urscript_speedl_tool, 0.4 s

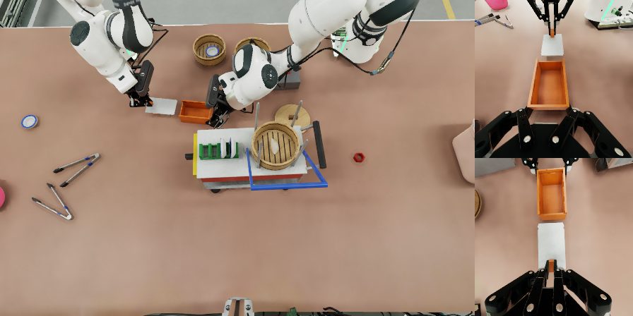R -366 873 562, 20 98 0, -13 3 -99, 14. L -132 917 529, -61 78 9, 13 -1 99, 75. Camera 933, -2 94 35, 100 2 0

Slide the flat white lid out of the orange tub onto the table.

speedl(in_tool([0.001, 0.000, 0.000, -0.01, 0.01, 0.00]), a=5) # right
rq_move(255) # right
speedl(in_tool([0.000, 0.001, 0.000, 0.00, 0.00, 0.00]), a=5) # left
rq_move(155) # left
